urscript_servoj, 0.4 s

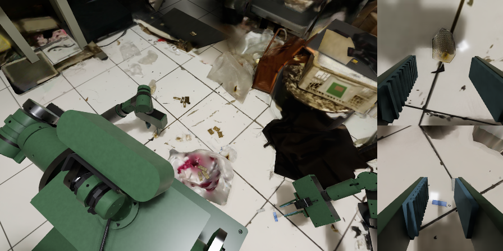R joints 150 -42 -143 -86 104 110 -99, 336 -356 139, -43 37 -82, 66 76 0, 28. L joints -103 -76 129 -127 -23 126 -57, 357 313 70, 0 1 -100, 9 -100 -1, 55. Camera 8 -137 974, 43 30 -85, 57 -82 0
servoj([2.6171, -0.7321, -2.4984, -1.5079, 1.8228, 1.9281, -1.7331]) # right
rq_move(172) # right
servoj([-1.7913, -1.3247, 2.2485, -2.2152, -0.4091, 2.1998, -0.9892]) # left
rq_move(91) # left

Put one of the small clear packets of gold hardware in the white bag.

servoj([-1.7710, -1.2844, 2.2914, -2.1719, -0.4061, 2.0944, -0.9860]) # left
rq_move(92) # left
